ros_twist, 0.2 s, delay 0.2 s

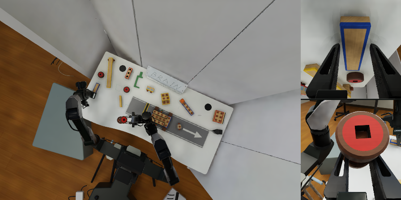R 240 164 211, -43 90 -3, 90 43 -3, 31. L 328 517 23, 27 0 -96, -2 100 0, 47. Camera 330 -4 1430, 10 4 -99, 41 -91 0

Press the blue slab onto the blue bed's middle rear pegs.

right_twist: {linear: {x: 0.000, y: 0.000, z: 0.000}, angular: {x: 0.00, y: 0.00, z: 0.00}}
right_gripper: {position: 0.000}
left_twist: {linear: {x: -0.001, y: 0.000, z: 0.004}, angular: {x: -0.01, y: -0.02, z: 0.00}}
left_gripper: {position: 0.000}
